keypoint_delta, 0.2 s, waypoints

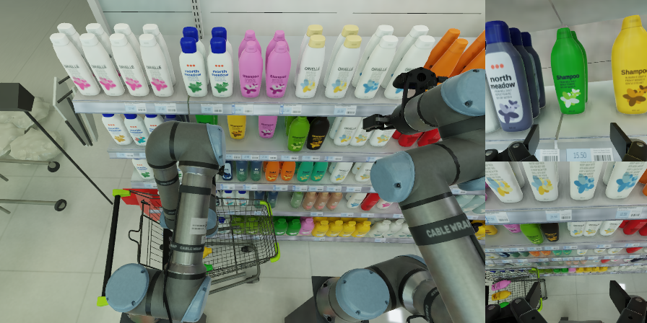R 376 579 490, 3 87 49, 100 0 -5, 88. L -160 946 669, -7 8 99, 99 10 7, 87. Camera 1001, -1 83 55, 100 1 0

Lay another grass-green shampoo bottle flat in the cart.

L501476569508468501497490500
